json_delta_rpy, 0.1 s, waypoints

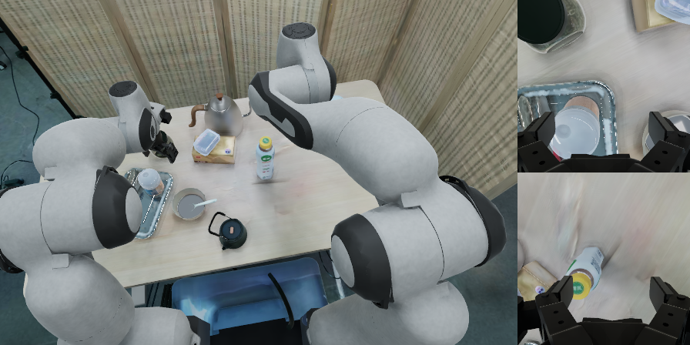R 536 -136 312, 1 -1 -100, -81 -59 0, 70. L 549 284 155, 0 0 -100, -34 -94 0, 85. Camera -41 -26 1096, 48 -2 -88, -6 -100 -1

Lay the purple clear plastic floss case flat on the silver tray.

{"right": {"position": {"x": -12.6, "y": -29.2, "z": 21.9}, "rotation": {"roll": 0.3, "pitch": 0.6, "yaw": 0.2}, "grip": 0.83}, "left": {"position": {"x": 24.8, "y": -36.5, "z": 0.9}, "rotation": {"roll": 0.0, "pitch": 0.0, "yaw": -1.6}}}
